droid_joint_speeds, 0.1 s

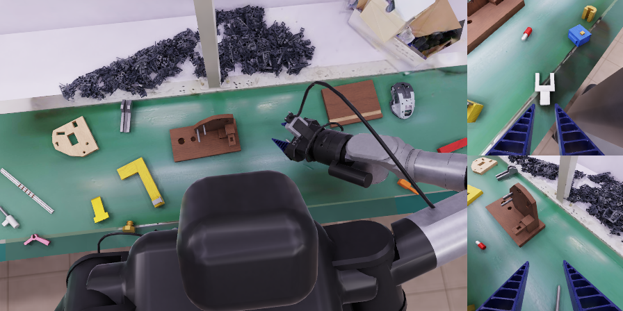R joints -48 -86 85 -122 21 8 -5, 338 -171 136, 48 61 -63, 78 -62 0, 51. L joints 47 47 -32 -127 27 11 122, 91 126 43, 49 -55 -68, -76 -64 -3, 30. Camera 82 -11 1159, 20 -2 -98, -11 -99 0

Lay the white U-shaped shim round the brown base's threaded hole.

[0.00, 0.00, 0.00, 0.00, 0.00, 0.00, 0.00, 0.51, -0.16, -0.11, -0.09, 0.20, 0.00, -0.02, 0.02, 0.71]
